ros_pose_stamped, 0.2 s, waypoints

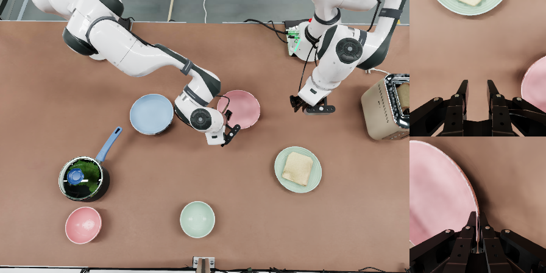R 412 97 30, -33 29 -90, 68 -59 -44, 6. L 405 383 176, 0 0 -100, 2 -100 0, 28. Camera 834 9 1055, -33 0 -94, -1 100 0
right_pose: {position: {x: 0.4124, y: 0.0973, z: 0.0303}, orientation: {x: -0.887, y: -0.402, z: 0.091, w: 0.207}}
right_gripper: {position: 0.0059}
left_pose: {position: {x: 0.4049, y: 0.3828, z: 0.1763}, orientation: {x: 1.000, y: 0.008, z: 0.000, w: 0.002}}
left_gripper: {position: 0.0282}

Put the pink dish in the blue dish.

right_pose: {position: {x: 0.4122, y: 0.0964, z: 0.0317}, orientation: {x: -0.887, y: -0.402, z: 0.094, w: 0.206}}
right_gripper: {position: 0.0002}
left_pose: {position: {x: 0.4044, y: 0.3830, z: 0.1762}, orientation: {x: 1.000, y: 0.009, z: -0.002, w: 0.001}}
left_gripper: {position: 0.0280}
